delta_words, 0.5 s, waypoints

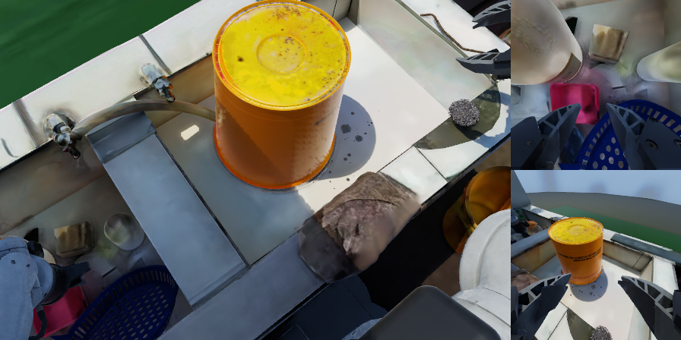R 349 511 441, -74 58 35, 41 -2 91, 79. L -385 844 101, -10 99 8, 88 6 47, 40. Camera 725, 0 92 39, 100 0 0

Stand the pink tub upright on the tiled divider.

L right 9 down 49 near 1 tipnear 3 tipleft 6 close 8
